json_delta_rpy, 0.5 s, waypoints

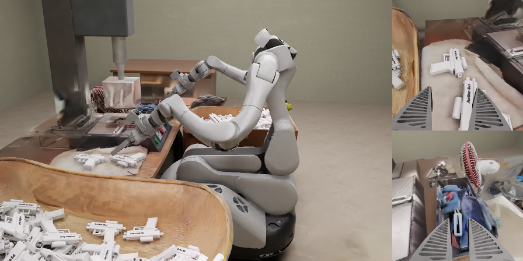R 582 -532 134, 74 -19 -65, -26 -97 -1, 35. L 637 159 93, 73 -19 -66, -27 -96 -1, 88. Camera 68 1716 777, 13 -93 -34, -99 -14 0

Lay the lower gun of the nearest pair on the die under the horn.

{"right": {"position": {"x": 0.1, "y": 0.0, "z": 0.3}, "rotation": {"roll": -0.3, "pitch": -0.6, "yaw": 0.0}, "grip": 0.30}, "left": {"position": {"x": -64.7, "y": 143.1, "z": -2.4}, "rotation": {"roll": -1.7, "pitch": -3.6, "yaw": 13.6}, "grip": 0.75}}
